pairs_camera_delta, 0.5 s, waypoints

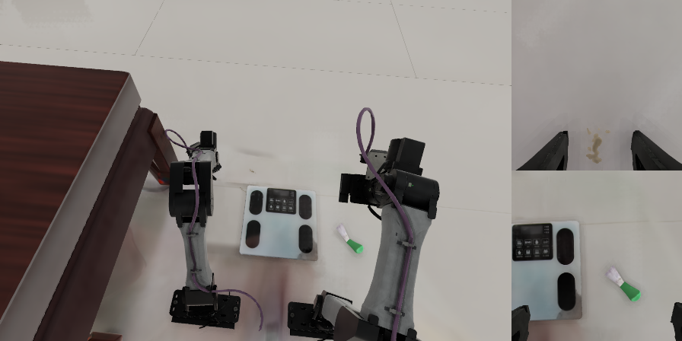R 269 52 701, 2 7 100, 99 11 -3, 90. L -207 0 1081, -28 17 94, 82 -47 33, 41. Camera 931, 2 -54 -84

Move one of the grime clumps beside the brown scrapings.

L: position x=+5 y=+26 z=+12 rotation rx=-4.8 ry=+1.5 rz=+0.0 grip=-30
